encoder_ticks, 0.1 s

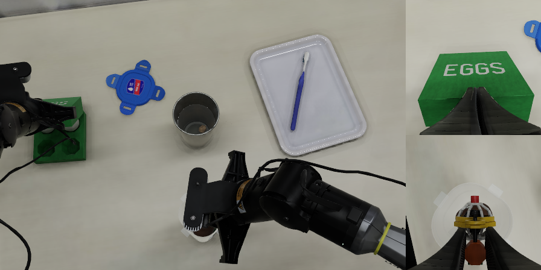R joints 49 85 -64 11 52 -32, 195 -12 192, 9 40 -91, 97 -24 -1, 16. L joints -2 100 -68 -4 33 3, 425 278 141, 46 -2 -89, -4 -100 0, 0. Camera 90 17 914, 31 -4 -95, -13 -99 0
2601,3018,1322,2175,2643,1686,16,2025,3185,1279,2007,2429,2078,0

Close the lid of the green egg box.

2607,3033,1340,2177,2607,1683,11,2027,3163,1392,1995,2399,2093,0
